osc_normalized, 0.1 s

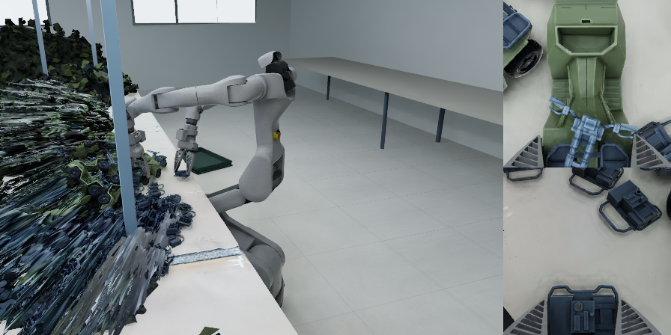R 199 -15 47, 2 44 -90, 100 -3 0, 62. L 361 115 54, 0 -22 -97, -100 -3 0, 82. Base. Camera -921 1817 839, 35 -87 -34, -93 -37 0

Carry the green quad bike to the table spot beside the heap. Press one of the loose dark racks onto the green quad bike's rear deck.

[0.060, 0.000, 0.100, 0.001, 0.010, 0.008, 0.13, 0.000, 0.000, 0.000, 0.000, 0.000, 0.000, -0.10, 0.000, 0.000, 0.000]
